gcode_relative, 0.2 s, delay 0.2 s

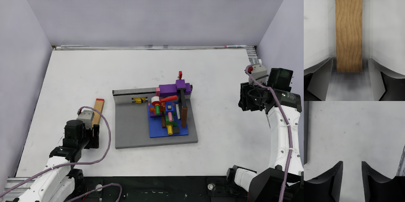R 276 -350 204, 63 12 -77, 19 -98 0, 31. L 213 281 20, 71 -8 -70, -11 -99 0, 61. Camera -168 9 954, 52 0 -86, -1 -100 0

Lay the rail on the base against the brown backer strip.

T1 G91 G1 X0.0 Y0.0 Z0.0 A0.0 B0.0 C0.0 S32.4
T2 G91 G1 X0.2 Y0.2 Z0.0 A0.0 B0.0 C0.1 S56.0
